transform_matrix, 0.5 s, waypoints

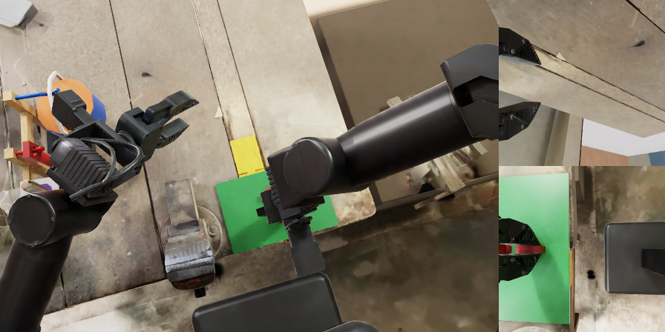R 304 -76 27, 1 1 -100, 0 100 1, 10. L 523 55 153, 44 -63 -64, 37 -52 77, 54. Camera 206 16 890, 24 -6 -97, -26 -97 0
right matrix: -1.000 -0.003 0.009 0.304 -0.003 1.000 0.010 -0.076 -0.009 0.010 -1.000 0.027; gripper: 0.010
left matrix: 0.817 0.369 0.443 0.523 0.576 -0.523 -0.628 0.055 0.000 0.768 -0.640 0.153; gripper: 0.054

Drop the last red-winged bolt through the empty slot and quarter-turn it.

right matrix: -0.707 0.707 0.008 0.304 0.708 0.707 0.007 -0.076 -0.001 0.011 -1.000 0.027; gripper: 0.000
left matrix: 0.817 0.370 0.442 0.522 0.576 -0.522 -0.628 0.055 -0.002 0.768 -0.640 0.153; gripper: 0.055
